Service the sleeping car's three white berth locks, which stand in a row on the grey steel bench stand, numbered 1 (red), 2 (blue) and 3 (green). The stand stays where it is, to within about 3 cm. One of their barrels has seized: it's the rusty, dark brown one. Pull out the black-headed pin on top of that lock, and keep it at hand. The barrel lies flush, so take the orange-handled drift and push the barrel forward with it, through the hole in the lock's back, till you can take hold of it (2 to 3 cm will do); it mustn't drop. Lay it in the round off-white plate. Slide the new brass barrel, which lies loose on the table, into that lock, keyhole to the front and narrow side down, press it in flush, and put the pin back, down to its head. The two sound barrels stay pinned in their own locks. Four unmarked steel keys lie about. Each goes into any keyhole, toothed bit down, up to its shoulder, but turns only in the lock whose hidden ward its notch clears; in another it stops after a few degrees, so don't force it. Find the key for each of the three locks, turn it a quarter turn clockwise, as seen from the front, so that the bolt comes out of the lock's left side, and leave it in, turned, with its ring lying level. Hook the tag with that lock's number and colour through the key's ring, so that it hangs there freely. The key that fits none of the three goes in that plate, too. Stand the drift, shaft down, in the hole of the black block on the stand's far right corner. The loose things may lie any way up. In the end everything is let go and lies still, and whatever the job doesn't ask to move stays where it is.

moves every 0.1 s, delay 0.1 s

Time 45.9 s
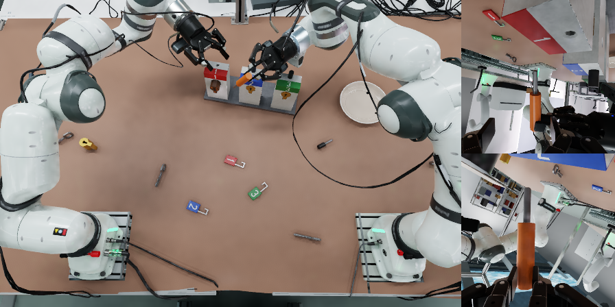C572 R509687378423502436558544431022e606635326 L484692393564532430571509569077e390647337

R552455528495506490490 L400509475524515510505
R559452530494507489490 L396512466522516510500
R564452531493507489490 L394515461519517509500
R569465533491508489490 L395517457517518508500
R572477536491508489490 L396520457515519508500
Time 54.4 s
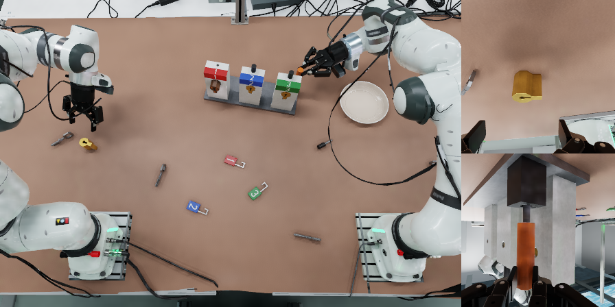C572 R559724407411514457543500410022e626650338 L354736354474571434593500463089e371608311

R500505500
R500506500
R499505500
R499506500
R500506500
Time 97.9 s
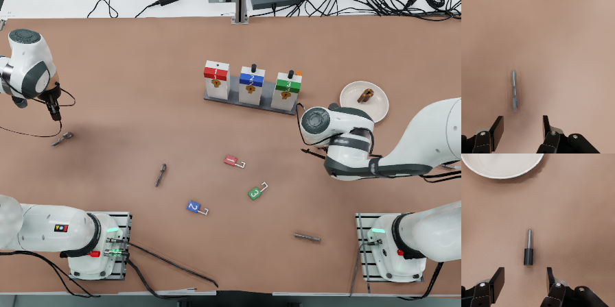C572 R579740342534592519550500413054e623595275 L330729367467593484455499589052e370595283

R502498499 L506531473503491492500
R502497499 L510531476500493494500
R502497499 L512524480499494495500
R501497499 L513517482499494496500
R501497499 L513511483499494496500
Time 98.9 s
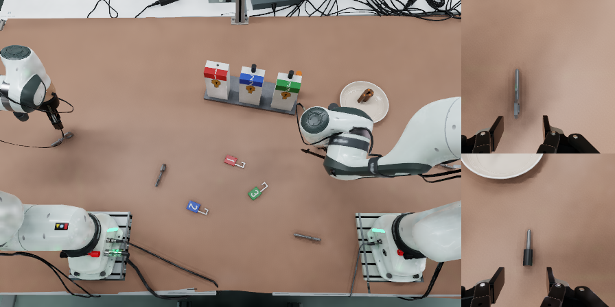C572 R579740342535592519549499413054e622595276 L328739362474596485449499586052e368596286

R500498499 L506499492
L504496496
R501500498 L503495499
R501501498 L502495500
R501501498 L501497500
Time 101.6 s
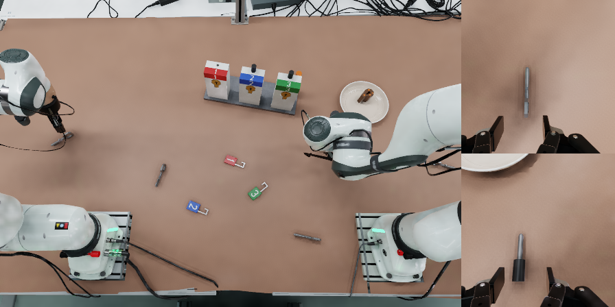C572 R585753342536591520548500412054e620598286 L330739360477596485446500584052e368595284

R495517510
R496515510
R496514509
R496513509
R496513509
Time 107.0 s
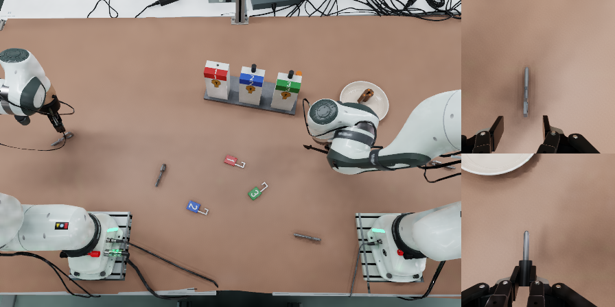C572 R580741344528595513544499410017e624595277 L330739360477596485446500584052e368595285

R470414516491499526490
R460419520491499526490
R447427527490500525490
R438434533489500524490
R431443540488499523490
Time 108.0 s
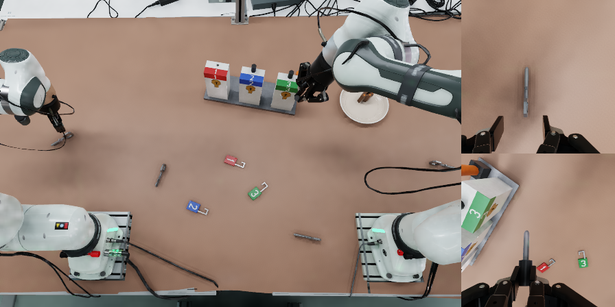C572 R544688360468594493537506407017e630593268 L330739360477596485446500584052e368595285

R416484569489499521490
R416488572489499522490
R416494574489499523490
R416499575489499523490
R418506575490499524490
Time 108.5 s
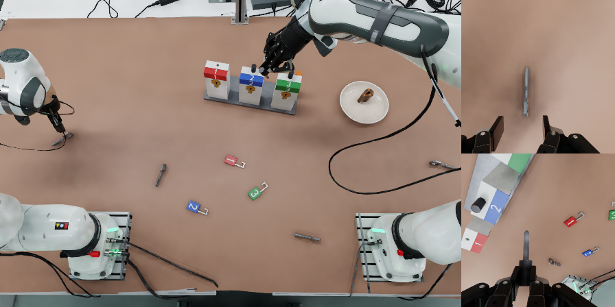C572 R516679379445582483533503406017e619601292 L330739360477596485446500584052e368595284

R421512574490500524490
R429519570491500525490
R436524567491501525490
R449530561492501522490
R459535556494501520490
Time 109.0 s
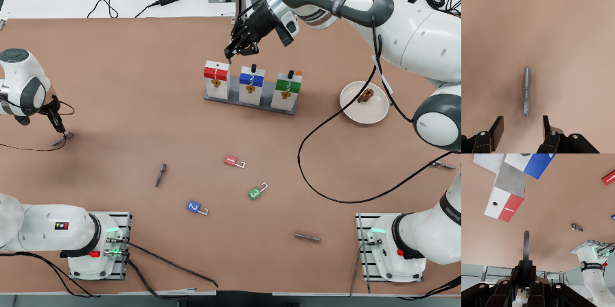C572 R490682397427563475532499405017e608621315 L330739360477596485446500584052e368595284

R475537546496501515490
R486538537498501511490
R495534529499501508490
R499528523500501507490
R501519520501501506490
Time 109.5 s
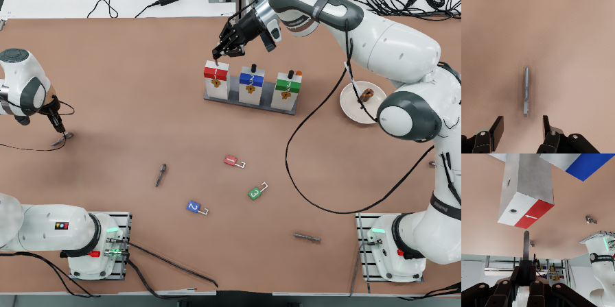C572 R481695405420554472532497405017e602639326 L330739360477596485446500584052e368595284

R502513518501501506490
R503509518501501505490
R503508519501502505490
R504509519501502505490
R504510518500502505490
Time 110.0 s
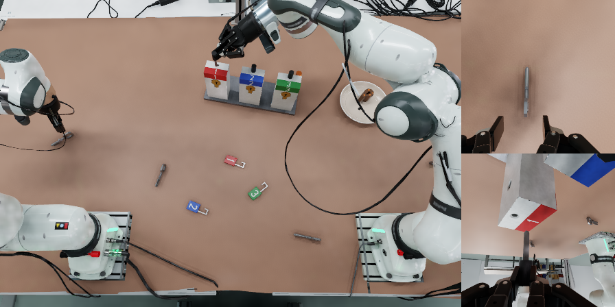C572 R480696405420553472532498405017e602641327 L330739360477596485446500584052e368595284

R504510517500502504490
R504509515500501503490
R502505509
R499500503
R498497498
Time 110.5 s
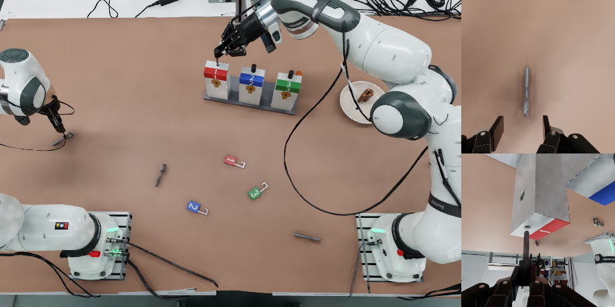C572 R482699410418550473531500405017e602645329 L330739360477596485446500584052e368595284

R498496496
R500497496
R502500496
R502501497
R502501497
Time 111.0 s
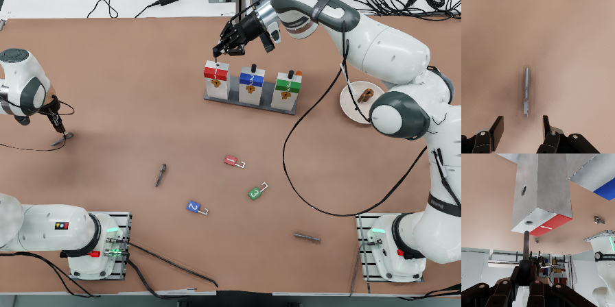C572 R481698410417549473531500405017e602646329 L330739360477596485446500584052e368595284

R502501498
R502501498
R502501499
R502501499
R502501499
R502501499
R502501499
R501502498
R501502498
R500502498
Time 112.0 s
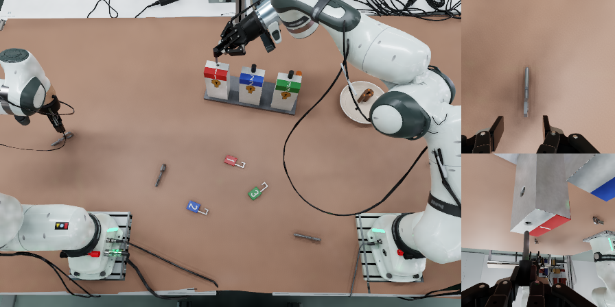C572 R481698410417549473532500405017e602645329 L330739360477596485446500584052e368595284

hold
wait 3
R501501502
R502502502
R502503502
R502504502
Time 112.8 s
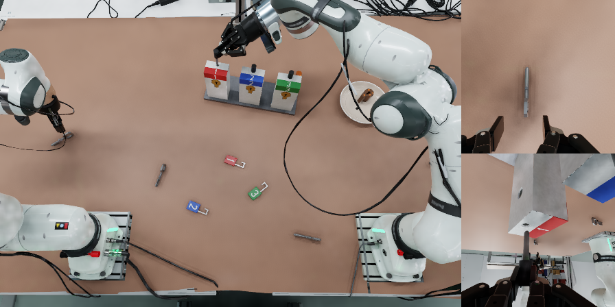C572 R482699409418550472532499405017e602645329 L330739360477596485446500584052e368595284

R501504501
R500504501
R500503502
R500503502
R500503503
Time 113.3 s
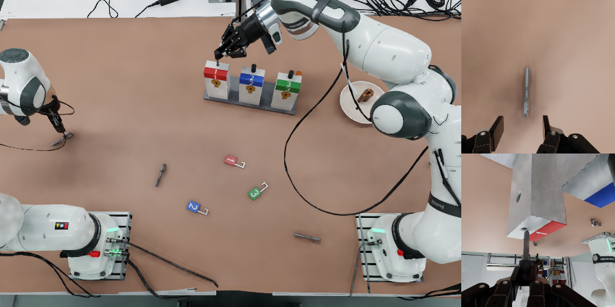C572 R482700409418550472532499405017e602645329 L330739360477596485446500584052e368595284

R500503503
R499502503
R499502503
R499502503
R499502503
R499502502
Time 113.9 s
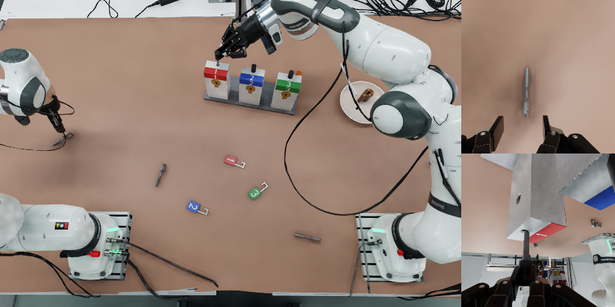C572 R482701409418550472531498405017e602645329 L330739360477596485446500584052e368595284

R499502502
R499502501
R499502501
R499503501
R499504501
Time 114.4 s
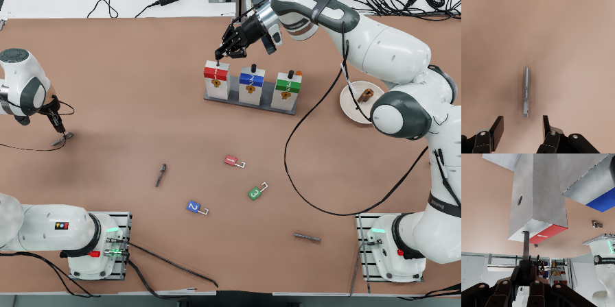C572 R482701410418551473531499405017e602645329 L330739360477596485446500584052e368595284

R499506501
R499509500
R500508500
R500510500
R500511500
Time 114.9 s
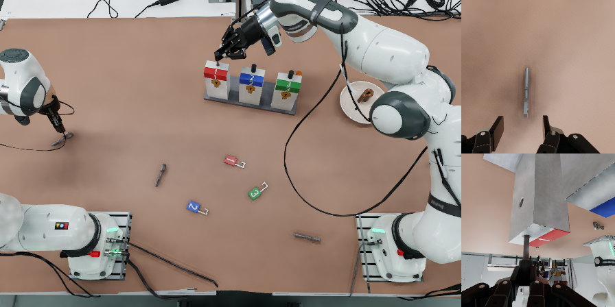C572 R482703410418551473531500405017e602646329 L330739360477596485446500584052e368595284

R500508500
R500508500
R500508500
R500507500
R500508500
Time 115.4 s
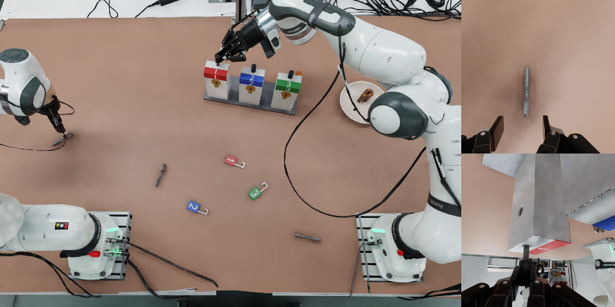C572 R482707410418551473531500405017e602647330 L330739360477596485446500584052e368595284

R500508500
R500507500
R500508500
R500509499
R500508499
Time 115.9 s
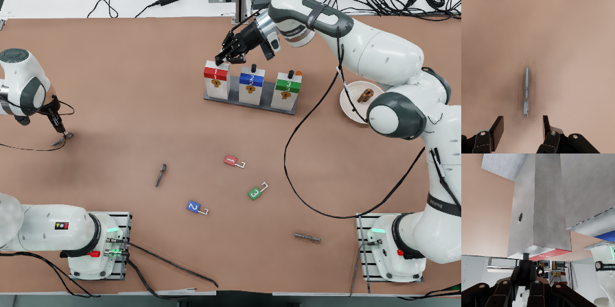C572 R482709410418551473531500405017e602648330 L330739360477596485446500584052e368595284

R500508499
R500508499
R500508499
R500509499
R500511499
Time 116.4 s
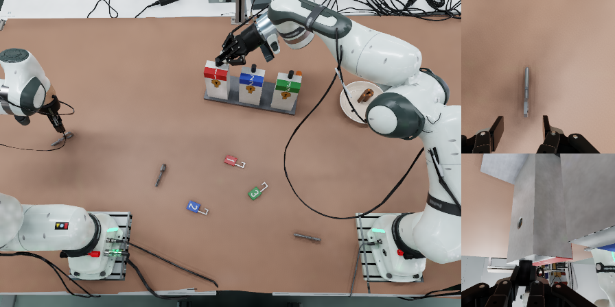C572 R482711410418551473531500405017e602649330 L330739360477596485446500584052e368595284

R500513499
R500516499
R500500500500500500490
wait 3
R500500500500500500514 L499504500498500504492
R500500500500500500514 L498507499495500508492
R508495503500500500514 L498511498493500511493
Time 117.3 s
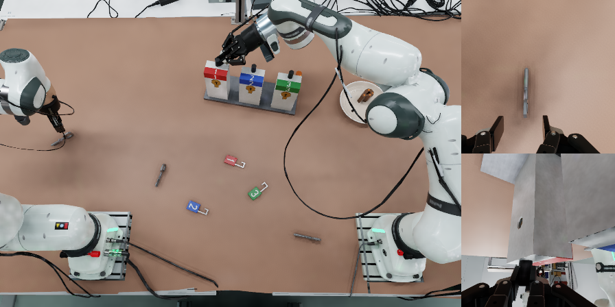C572 R482711410418550473531500405020e602649330 L329739360475596485447500585048e368595285

R516491505500500500507 L498515498491499513500
R526484507 L497518500489499514500
R533476508 L495519503489499515500
R549467501499501497521 L494520505488499516500
R561460493499502493521 L495520506489499516500
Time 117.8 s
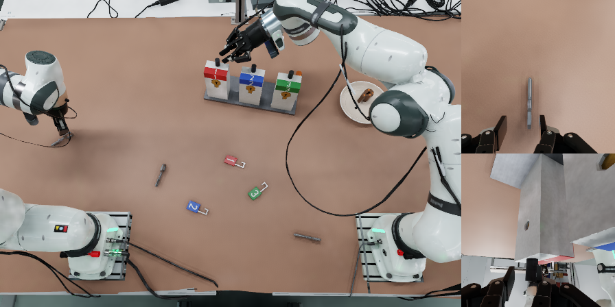C572 R487709414418551475529501404031e604646330 L329742357461589477447499585044e370597290

R575458481499504489520 L495520506489499516500
R585457470498505487507 L495520506489499516500
R591461460498506485500 L495519505489499516500
R595467453497507485500 L495520505489499516500
R596474449497507485500 L495524505491500512500
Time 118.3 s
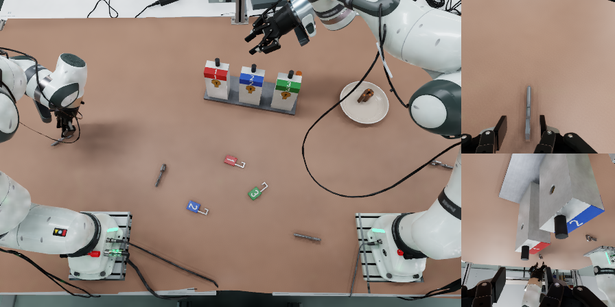C572 R512695413422560481524500403051e615624321 L328746357445577467447499585044e374602302

R596479446497506485500 L495529505493500509500
R596483445497506486500 L496529504495500505500
R594485446498506486500 L496527502497499504500
R593488446498506487500 L497522503498499502500
R592489446498505487500 L499518504e509515517
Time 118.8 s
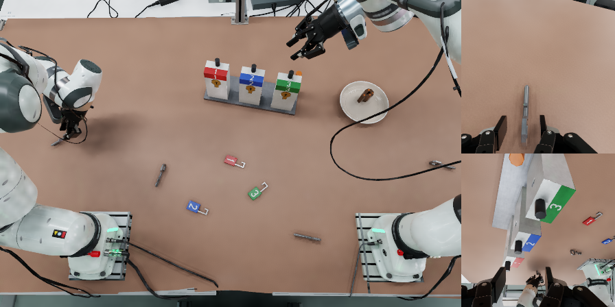C572 R546687399431571487515497401051e627603299 L326753357439570462447500585044e378609311

R590491446498505488500 L500515504e509513514
R589492447498505488500 L500514503
R588495448499505489500 L502513502
R588497448499505489500 L502514501
R587500448499505489500 L502513501
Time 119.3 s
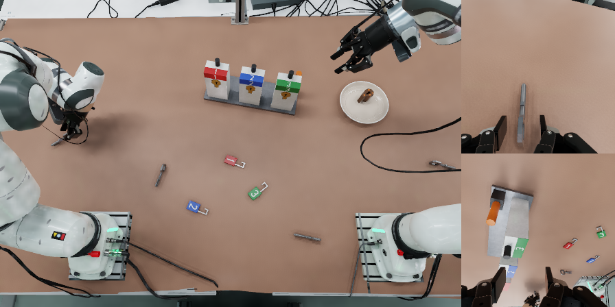C572 R579685384440580491508494400051e634594277 L325755357438569463448499586044e379610313

R587501448500504489500 L502513501
R586504449500504489500 L502512501
R585505449500504489500 L502512501e511510510
R584508449500504490500 L502511501e512510510
R583511450500503490500 L503512501
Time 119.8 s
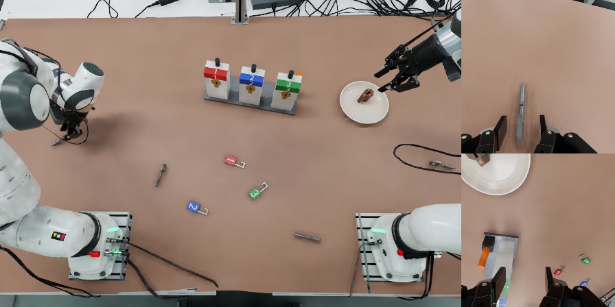C572 R612688368450587494500493400051e638592258 L325755357437569463448499585044e380611314

R582514451501503490500 L504511500
R582516451501504489500 L502508501
R581519452501504489500 L500504501
R580521453501504488500
R579524455501505488500 L499498500
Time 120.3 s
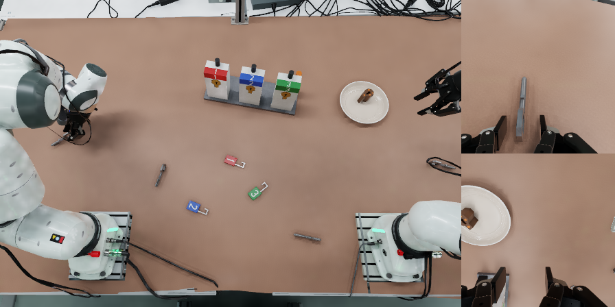C572 R643696351460592496493493400051e637594245 L326759358438568461447500585044e383614317

R579527457501505487500 L500497499
R577531458501505487500 L501498498e507499497
R577535459501505486500 L502498498e508499497
R572538461501506486500 L502498498
R569540463501506486500 L502500497
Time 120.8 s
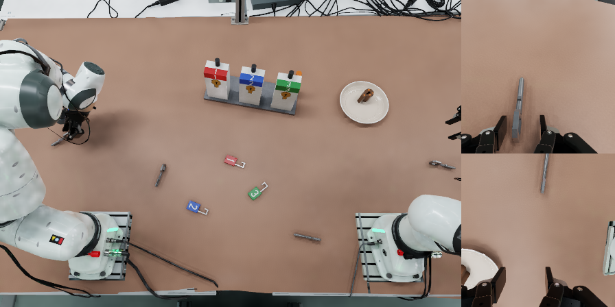C572 R672709336474596499485495401051e635595241 L325758359439569461447500585044e384614317

R561542468501505486500 L502502495
R555544472500505487500 L500502495
R545544478499504489500 L500501496
R538545482498503490500 L500500498
R528542487497502493500
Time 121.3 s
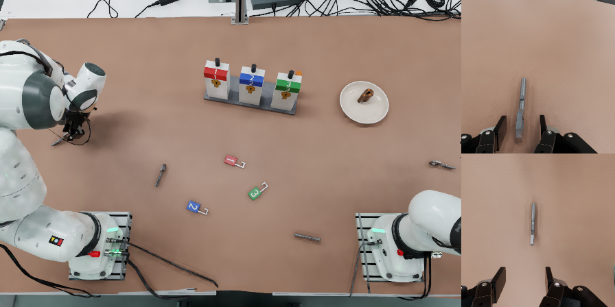C572 R691725325488599504477501403051e635594245 L326758357439569461447500585044e385614316

R521540491497500495500 Le507501500
R515533495497499497500 Le508501500
R512527497498499497500
R509516499
R507507501
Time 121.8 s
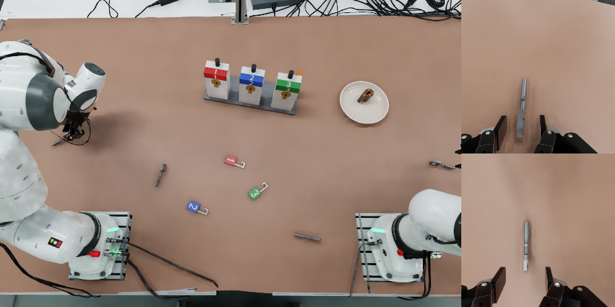C572 R695739322493600502475500403051e641593256 L326758358439569462447500585044e386614316

R505501502 L498502500
R505498503 L498502500
R505497503 L498501500
R505497503
R504498503
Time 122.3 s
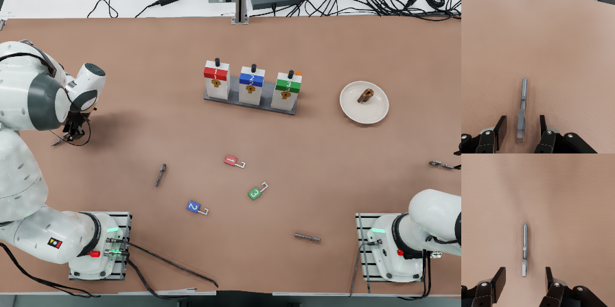C572 R696740322493600501475500403051e642593258 L326758357439569461447500585044e387614316

R504498503
R503498502
R503498502
R502499501
hold
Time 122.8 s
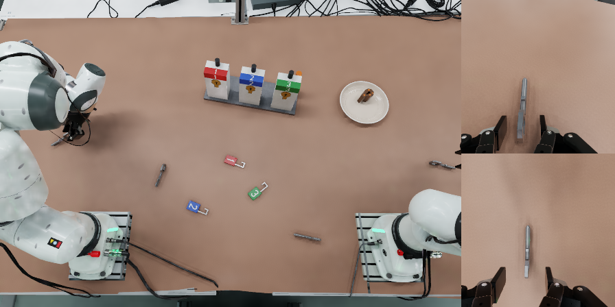C572 R697740322494600502475501403051e642593258 L326758357439569461447500585044e387614316

hold
hold
L500500501500500500460
L500500501500500500460
L500500501500500500460
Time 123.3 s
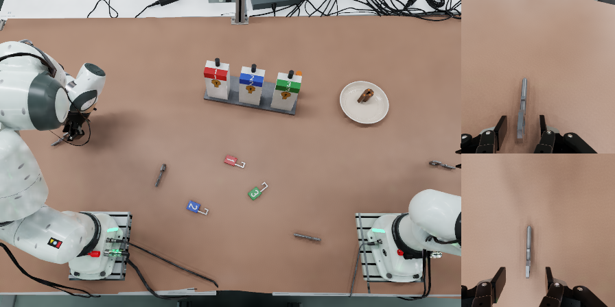C572 R697739323494600502476501403051e642593258 L326758357439569461447500585035e387614316

L500500501500500500473
L500500501500500500489
L500500501500500500494
L500500501500500500494
L500500501500500500494
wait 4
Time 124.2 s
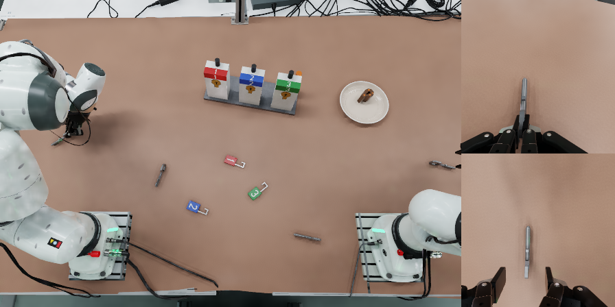C572 R697740322494600502476500403051e642593258 L326758358439569462447500585007e387614316

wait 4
L500490500
L500480500
L500467500
L501455500500501500494
L514446505501511500494
L527442510502521501494
L545446512503532502494
